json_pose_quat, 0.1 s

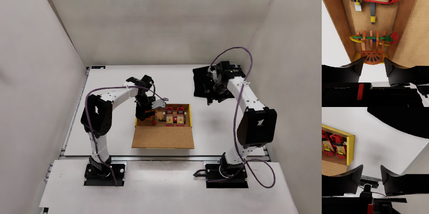R 333 -265 165, 33 10 -94, 27 -96 -1, 55. L 307 120 84, -3 -22 -97, -100 0 3, 70. Camera -209 2 946, 54 2 -84, 1 -100 -2
{"right": {"position": [0.333, -0.265, 0.165], "rotation": [0.028, -0.976, -0.131, -0.171], "gripper": 0.055}, "left": {"position": [0.307, 0.120, 0.084], "rotation": [0.089, 0.705, -0.700, 0.068], "gripper": 0.070}}

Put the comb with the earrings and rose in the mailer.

{"right": {"position": [0.334, -0.265, 0.165], "rotation": [0.028, -0.976, -0.131, -0.172], "gripper": 0.054}, "left": {"position": [0.305, 0.118, 0.075], "rotation": [0.095, 0.704, -0.701, 0.067], "gripper": 0.028}}
